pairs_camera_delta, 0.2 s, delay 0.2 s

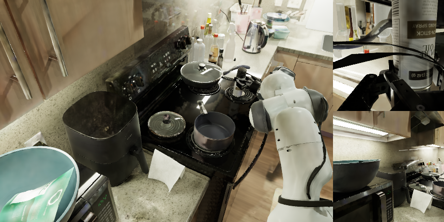R 411 -187 1379, -48 -48 74, -88 31 -37, 53. Camera 923, 0 -77 -64

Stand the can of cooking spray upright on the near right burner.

position x=-2 y=+2 z=+2 rotation rx=-0.2 ry=+0.1 rz=-0.1 grip=-41
